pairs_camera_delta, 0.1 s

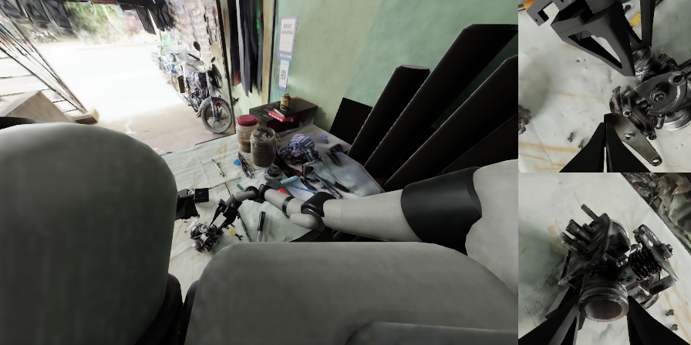R -172 211 575, -62 78 -13, -76 -63 -17, 35. L -236 152 530, 27 56 78, 23 75 -62, 1. Base. Camera 617, 1 -70 -72

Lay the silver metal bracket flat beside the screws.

R: position x=+0 y=+0 z=+0 grip=-9 | L: position x=+2 y=+0 z=-1 rotation rx=-0.1 ry=+0.2 rz=-0.2 grip=-1 | base forward=+0 left=+0 turn_left=+0.0
